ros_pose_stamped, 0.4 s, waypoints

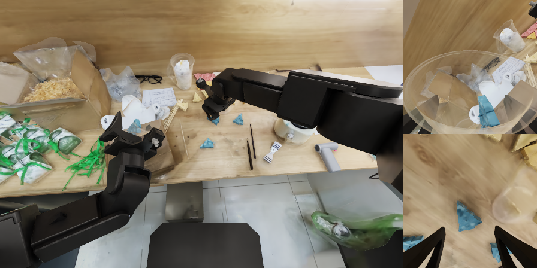R 636 -32 48, 8 7 -99, 74 -67 1, 65. L 483 203 203, 99 14 -5, 6 -64 -77, 85. Base. Camera 219 28 594, 51 0 -86, 0 -100 1
right_pose: {position: {x: 0.6356, y: -0.0318, z: 0.0484}, orientation: {x: -0.913, y: -0.404, z: -0.050, w: 0.019}}
right_gripper: {position: 0.0646}
left_pose: {position: {x: 0.4828, y: 0.2027, z: 0.2028}, orientation: {x: -0.675, y: 0.258, z: -0.603, w: 0.337}}
left_gripper: {position: 0.0847}
base: {forward: 0.0000, left: 0.0000, turn_left: 0.000}

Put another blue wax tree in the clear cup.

right_pose: {position: {x: 0.6343, y: -0.0347, z: 0.0159}, orientation: {x: -0.915, y: -0.401, z: -0.044, w: 0.015}}
right_gripper: {position: 0.0657}
left_pose: {position: {x: 0.4828, y: 0.2028, z: 0.2029}, orientation: {x: -0.676, y: 0.257, z: -0.603, w: 0.337}}
left_gripper: {position: 0.0790}
